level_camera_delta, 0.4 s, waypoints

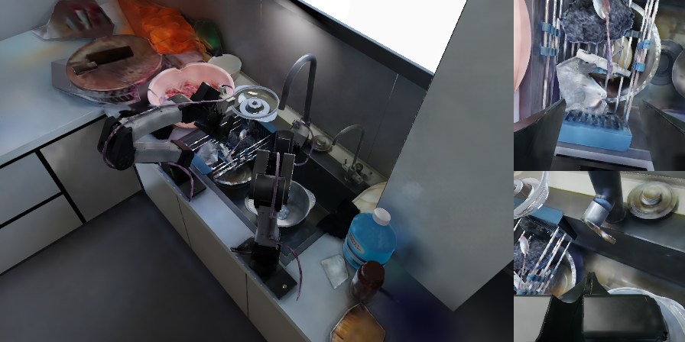R 110 1040 921, 26 40 88, 89 25 -38, 0. L -144 1037 1003, 40 79 47, 75 1 -66, 86. Camera 1328, 0 78 62, 100 0 0

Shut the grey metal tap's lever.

R508492509502500500500 L500500500500500500501
